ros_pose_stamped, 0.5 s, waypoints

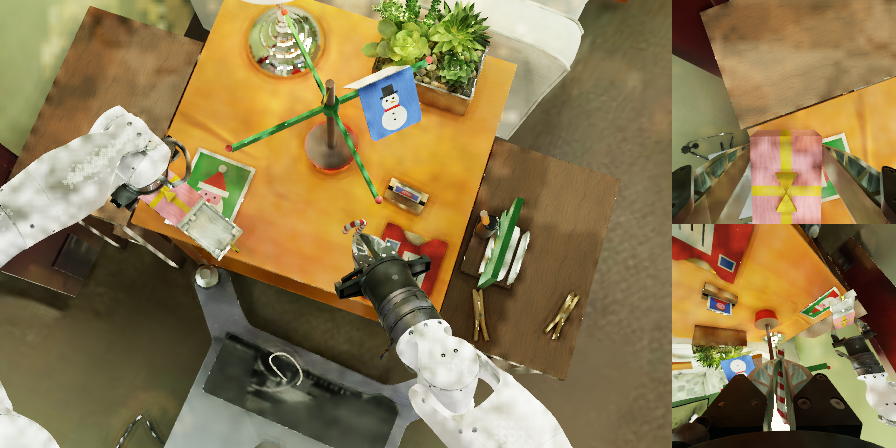R 451 -4 235, 55 63 -55, -65 74 19, 8. L 426 388 82, 5 19 -98, 96 -26 0, 72. Camera 224 -60 1336, 20 9 -98, 39 -92 0
right_pose: {position: {x: 0.4510, y: -0.0039, z: 0.2352}, orientation: {x: -0.269, y: 0.838, z: 0.245, w: 0.407}}
right_gripper: {position: 0.0080}
left_pose: {position: {x: 0.4264, y: 0.3881, z: 0.0820}, orientation: {x: -0.791, y: -0.604, z: -0.077, w: 0.061}}
left_gripper: {position: 0.0721}

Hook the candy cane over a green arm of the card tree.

right_pose: {position: {x: 0.4674, y: -0.0366, z: 0.2457}, orientation: {x: -0.298, y: 0.819, z: 0.216, w: 0.440}}
right_gripper: {position: 0.0000}
left_pose: {position: {x: 0.4264, y: 0.3884, z: 0.0820}, orientation: {x: -0.791, y: -0.604, z: -0.077, w: 0.062}}
left_gripper: {position: 0.0308}
